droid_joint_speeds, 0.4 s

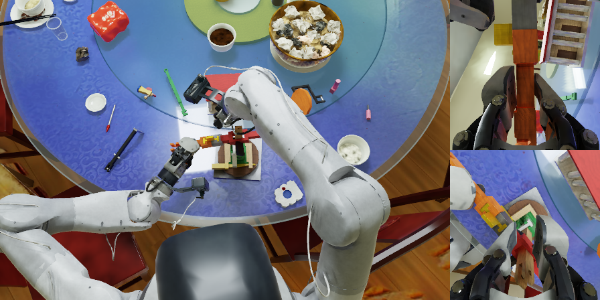R joints -128 93 120 -72 65 -23 54, 499 4 238, 21 31 -93, 84 -55 1, 19. L joints 7 -39 37 -120 118 44 -43, 454 80 166, 80 -58 13, 4 -17 -99, 19. Camera 58 -22 1139, 36 1 -93, 1 -100 -1

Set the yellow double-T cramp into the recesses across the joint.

[0.00, 0.00, 0.00, 0.00, 0.00, 0.00, 0.00, 0.84, 0.25, -0.01, -0.20, -0.13, 0.28, -0.20, -0.42, 1.00]
